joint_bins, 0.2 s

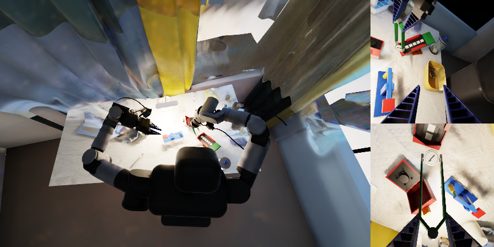R joints -103 -49 94 -94 77 -57 -86, 397 -35 187, 1 16 -99, -87 49 7, 38. L joints -32 69 -24 -84 137 86 143, 309 175 269, -18 -91 -38, -80 -9 60, 38. Camera 42 21 1297, 30 0 -95, 3 -100 1

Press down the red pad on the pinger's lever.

136 120 122 119 129 140 104 0 153 130 144 100 102 99 125 74
